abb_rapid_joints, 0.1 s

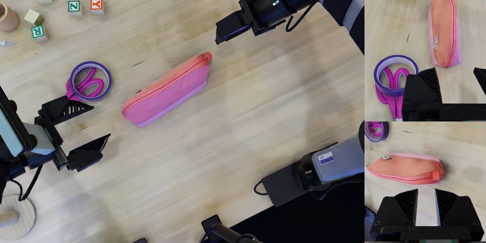R joints -10 100 78 -64 -38 -12, 345 -188 136, 17 60 -78, 13 -80 -59, 30. L joints 8 100 57 -49 63 93, 299 122 103, 11 -88 -47, -99 -12 0, 68. Camera 149 -2 764, 11 -5 -99, -43 -90 0
T_ROB_R: MoveAbsJ [-9.8,99.7,77.6,-63.5,-38.5,-12.1], vmax, fine, tool0;
T_ROB_R: g_MoveTo 29.6;
T_ROB_L: MoveAbsJ [8.1,99.8,56.6,-49.0,62.5,92.9], vmax, fine, tool0;
T_ROB_L: g_MoveTo 68.0;

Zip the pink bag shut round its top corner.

T_ROB_R: g_MoveTo 30.2;
T_ROB_L: MoveAbsJ [8.4,99.6,57.1,-51.6,63.1,93.8], vmax, fine, tool0;
